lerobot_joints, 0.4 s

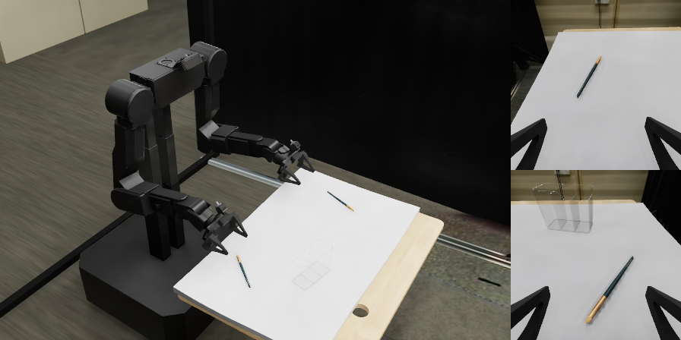R joints 3 5 -2 -105 -5 0 33, 560 -240 69, 93 -2 -36, -2 -100 0, 99. L joints -5 -4 1 106 5 0 -33, 552 218 62, 93 -2 -37, -2 -100 1, 99. Torso joints 120. Base. Camera 1350 -1280 1243, -47 68 -56, 83 56 0
{"right_j1.pos": 3.4, "right_j2.pos": 5.2, "right_j3.pos": -2.0, "right_j4.pos": -105.1, "right_j5.pos": -5.3, "right_j6.pos": -0.5, "right_j7.pos": 33.1, "right_grip.pos": 99, "left_j1.pos": -4.6, "left_j2.pos": -4.0, "left_j3.pos": 0.5, "left_j4.pos": 105.5, "left_j5.pos": 4.6, "left_j6.pos": -0.3, "left_j7.pos": -32.7, "left_grip.pos": 99, "t1.pos": 120.0, "forward.pos": 0.0, "left.pos": 0.0, "turn_left.pos": 0.0}

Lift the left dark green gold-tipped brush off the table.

{"right_j1.pos": 3.4, "right_j2.pos": 5.2, "right_j3.pos": -2.0, "right_j4.pos": -105.1, "right_j5.pos": -5.3, "right_j6.pos": -0.5, "right_j7.pos": 33.1, "right_grip.pos": 99, "left_j1.pos": -3.3, "left_j2.pos": -4.2, "left_j3.pos": 0.5, "left_j4.pos": 105.5, "left_j5.pos": 5.7, "left_j6.pos": -1.1, "left_j7.pos": -37.8, "left_grip.pos": 92, "t1.pos": 120.0, "forward.pos": 0.0, "left.pos": 0.0, "turn_left.pos": 0.0}
